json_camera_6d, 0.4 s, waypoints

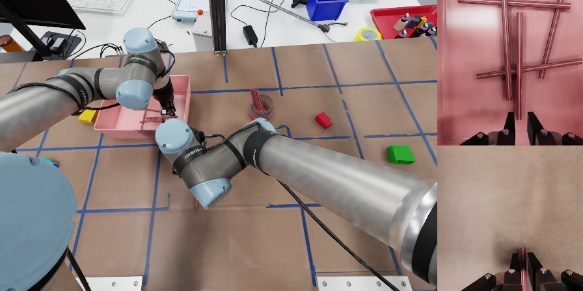R -76 106 712, 6 41 91, 100 -4 -5, 11. L -180 -131 790, 5 41 91, 0 -91 41, 15. Camera 704, -5 -41 -91
{"right": {"position": [-0.076, 0.106, 0.712], "rotation": [-0.017, -0.912, 0.410, 0.998, -0.039, -0.046], "gripper": 0.011}, "left": {"position": [-0.180, -0.131, 0.790], "rotation": [-0.998, 0.027, 0.048, -0.004, -0.911, 0.411], "gripper": 0.015}}

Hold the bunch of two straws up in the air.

{"right": {"position": [-0.075, 0.108, 0.713], "rotation": [-0.021, -0.909, 0.416, 0.998, -0.041, -0.039], "gripper": 0.004}, "left": {"position": [-0.179, -0.129, 0.794], "rotation": [-0.998, 0.029, 0.047, -0.007, -0.912, 0.410], "gripper": 0.015}}
